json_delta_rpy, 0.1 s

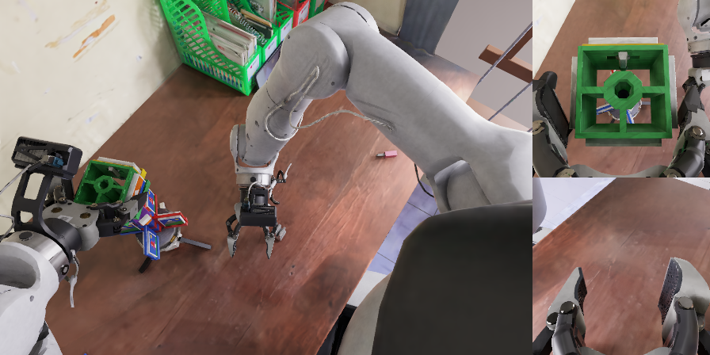R 300 -114 140, -28 91 -31, 95 31 3, 71. L 515 -101 392, 12 -76 -63, -99 -16 0, 101. Camera 229 -14 903, 12 -34 -93, -94 -34 0

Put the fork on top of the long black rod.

{"right": {"grip": 0.60}, "left": {"position": {"x": 0.0, "y": 0.1, "z": -1.0}, "grip": 0.51}}
